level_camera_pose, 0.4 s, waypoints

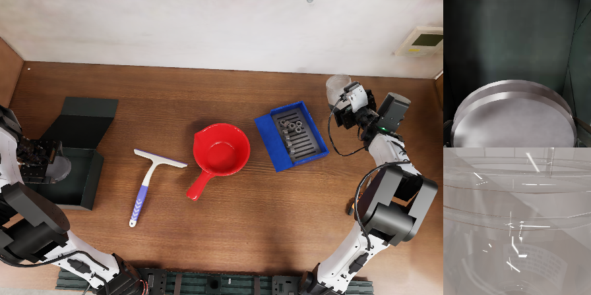R 397 774 488, -25 47 84, 84 -33 44, 80. L -478 774 256, 1 100 1, 4 -1 100, 76. Camera 901, 1 92 38, 100 -1 0
R599694372475547584584467544080 L380693314501600501504499600076

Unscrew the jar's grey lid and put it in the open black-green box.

R594696376445516582582493556038 L380699314502600500504500600035
